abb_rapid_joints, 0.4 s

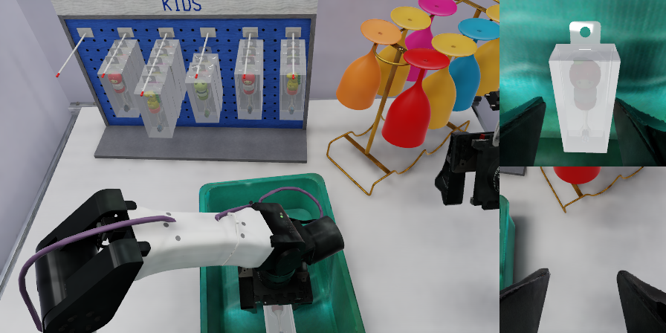R joints -4 49 61 -45 -8 -4, 257 -298 275, 84 8 -53, 9 -100 -1, 65. L joints -63 112 77 -52 -12 -69, 161 -9 33, 22 6 -97, 11 -99 -3, 69. Camera -122 -4 751, 65 5 -76, 2 -100 -4
T_ROB_R: MoveAbsJ [-3.6,49.3,60.9,-44.8,-7.6,-3.6], vmax, fine, tool0;
T_ROB_R: g_MoveTo 65.5;
T_ROB_L: MoveAbsJ [-62.5,111.8,77.4,-52.1,-12.3,-69.0], vmax, fine, tool0;
T_ROB_L: g_MoveTo 68.7;

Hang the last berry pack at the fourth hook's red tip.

T_ROB_R: g_MoveTo 66.1;
T_ROB_L: MoveAbsJ [-62.1,112.5,76.5,-49.1,-12.4,-68.5], vmax, fine, tool0;
T_ROB_L: g_MoveTo 68.6;
